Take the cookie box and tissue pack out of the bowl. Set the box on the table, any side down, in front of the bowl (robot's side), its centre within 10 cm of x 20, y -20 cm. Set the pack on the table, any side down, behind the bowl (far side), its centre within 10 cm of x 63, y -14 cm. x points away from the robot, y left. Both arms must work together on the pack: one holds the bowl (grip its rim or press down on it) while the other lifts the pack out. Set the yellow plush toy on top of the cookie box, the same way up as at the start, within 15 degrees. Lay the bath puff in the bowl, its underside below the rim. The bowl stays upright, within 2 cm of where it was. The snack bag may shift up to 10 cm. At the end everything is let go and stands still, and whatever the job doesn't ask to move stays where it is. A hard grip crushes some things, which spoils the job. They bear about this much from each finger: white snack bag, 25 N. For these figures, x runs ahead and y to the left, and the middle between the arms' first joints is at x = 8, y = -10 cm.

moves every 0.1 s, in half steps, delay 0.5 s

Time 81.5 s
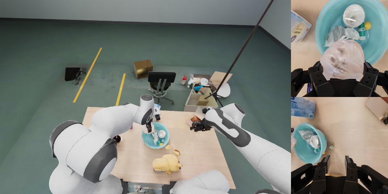C551 R588711345458591506590542487031e591604235 L509728356505599491522490403072e453600279

L483532483506494506490
L488532489505496507490
L491530493504496505490
L494530494504496505490
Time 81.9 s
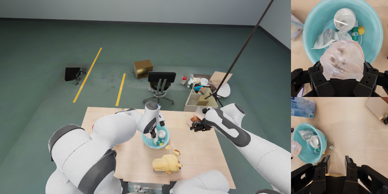C551 R588711345458591506590542487031e591604235 L514731346503600497529496404072e454599274

L496530495504496505490
L494528496502496506490
L494522496502498506490
L495520498
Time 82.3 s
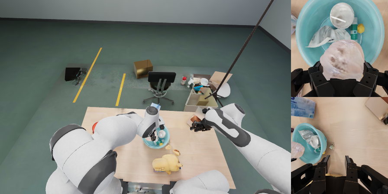C551 R588711345458591506590542487031e591604235 L513735344502600499530498405072e454599274

L493520498
L494520500503496503490
L494518500503496503490
L491514499503496503490
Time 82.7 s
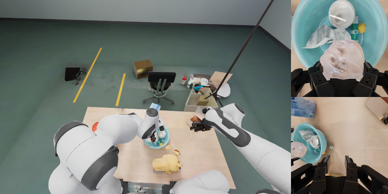C551 R588711345458591506590542487031e591604235 L513739344502600499530498405072e455600277

L489510500504496505490
L489506500504496505490
L489504500504496505490
L489504500502496506490
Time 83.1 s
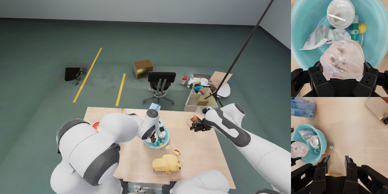C551 R588711345458591506590542487031e591604235 L514741344502600499530498405072e456600280

L491502499
L493502498
L494500500
L496500499
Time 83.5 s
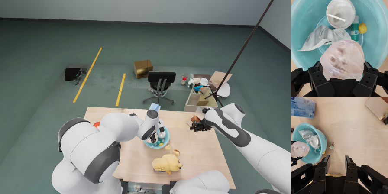C551 R588711345458591506590542487031e591604235 L514742344501600499530499405072e456601281

L496500499
hold
hold
hold
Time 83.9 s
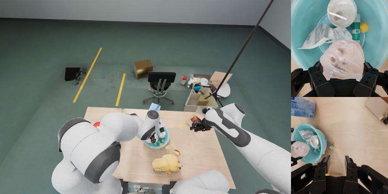C551 R588711345458591506590542487031e591604235 L513742344500600500531500405072e456601281

hold
L500506500
L502512499
L502512499
L504518501
L507520502
L510518503
L513520506
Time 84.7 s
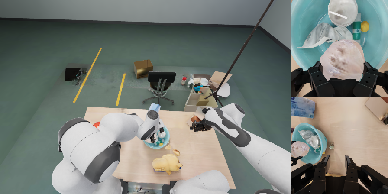C551 R588711345458591506590542487031e591604235 L512742344499600500531500405072e456601281

L515522505
L515518507
L515512507501500496514
L515508507501500496513
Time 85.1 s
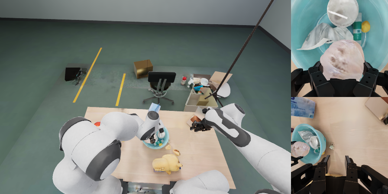C551 R588711345458591506590542487031e591604235 L512744343498600500531500405071e456601282

L515504507501500496513
L515502507501500496507
L515502507
L515502505
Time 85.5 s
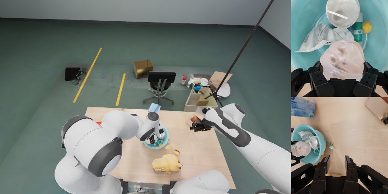C551 R588711345458591506590542487031e591604235 L512746343498600500531500405071e457602284

L512500504
L510500503
L507500502
hold
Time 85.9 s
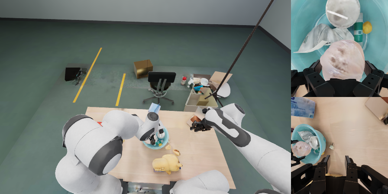C551 R588711345458591506590542487031e591604235 L512747344499600500532500405084e457602285

hold
hold
hold
hold
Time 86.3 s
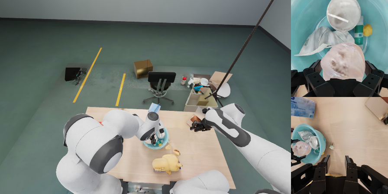C551 R588711345458591506590542487031e591604235 L514747344500600500532500405084e457602286

hold
L499480498
L499460498
L497440499
L492424496
L489408493
L488402489503504503500
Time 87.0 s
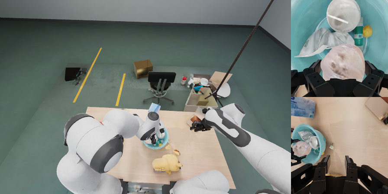C551 R588711345458591506590542487031e591604235 L514747344500600500532500405084e457602286

L481386488503504503500
L474374486503504503500
L456374488503504503500
L439378490
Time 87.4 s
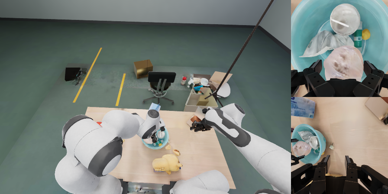C551 R588711345458591506590542487031e591604235 L515743346502600499533498406084e456601283

L430398489
L431416486
L441438483
L450456479
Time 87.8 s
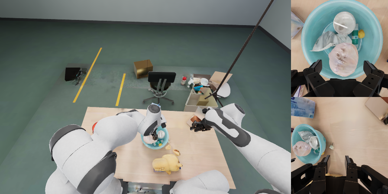C551 R588711345458591506590542487031e591604235 L514726346501600499533499406084e453599270

L463476479
L473488478
L478494478
L479496478
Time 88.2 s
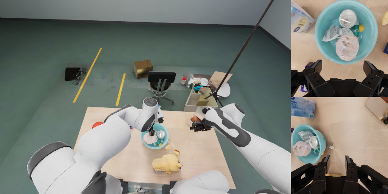C551 R588711345458591506590542487031e591604235 L507713347501600500533500406084e448598258

L479494478
L480494479
L481494481
L485492488
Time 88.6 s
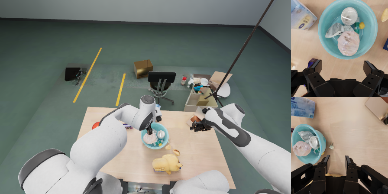C551 R588711345458591506590542487031e591604235 L505710347501600501533500406084e447598255

L489494493
L496498499
hold
L501504504
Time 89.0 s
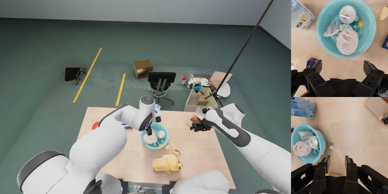C551 R588711345458591506590542487031e591604235 L504710346500600500532500405084e447598253

L504504505
L504504505
L504504505
L504504505
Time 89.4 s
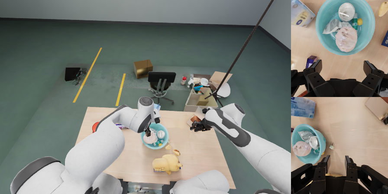C551 R588711345458591506590542487031e591604235 L502709344500600501531501405084e446598250

L504504505
L506504504
L505504502
L506502504
L506502504
L504502505
L504500505
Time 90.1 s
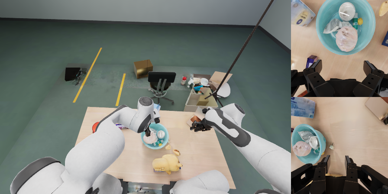C551 R588711345458591506590542487031e591604235 L502709344500600501532501405084e446598250

L504500505
L503498503
hold
hold
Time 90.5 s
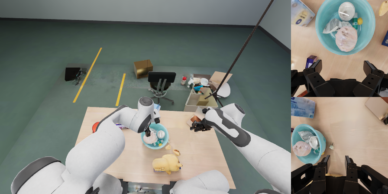C551 R588711345458591506590542487031e591604235 L502710344500600500532500405084e446598250

hold
hold
hold
hold
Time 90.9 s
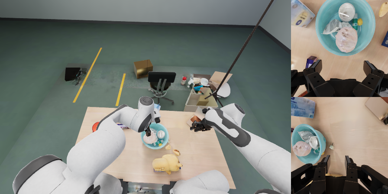C551 R588711345458591506590542487031e591604235 L503710345500600500532500405084e446598251

hold
hold
hold
hold
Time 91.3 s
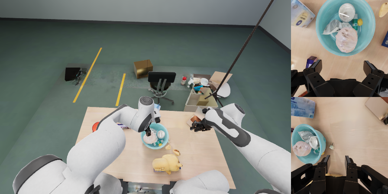C551 R588711345458591506590542487031e591604235 L503710345500600500532500405084e446598251

hold
hold
hold
hold
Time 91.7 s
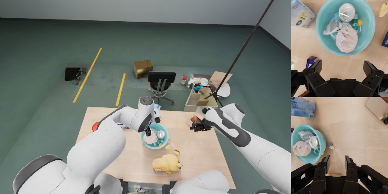C551 R588711345458591506590542487031e591604235 L503710345500600500532500405084e446598251

done
